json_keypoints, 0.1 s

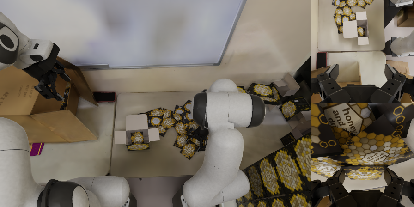R 285 -241 19, -48 47 -74, -69 -72 -1, 71. L 325 332 561, -1 -30 -96, -100 2 1, 85. Camera -102 11 1097, 55 -3 -84, -4 -100 1
{"right": {"points": [342.9, -297.5, 107.6, 317.0, -208.1, 19.2, 254.0, -274.3, 18.0]}, "left": {"points": [327.0, 367.2, 675.5, 273.0, 332.7, 561.3, 378.0, 330.5, 560.6]}}

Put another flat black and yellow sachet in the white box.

{"right": {"points": [341.2, -297.4, 104.4, 310.0, -213.5, 15.5, 256.5, -269.8, 15.1]}, "left": {"points": [326.9, 367.0, 675.4, 272.9, 332.8, 561.1, 377.8, 330.4, 560.4]}}
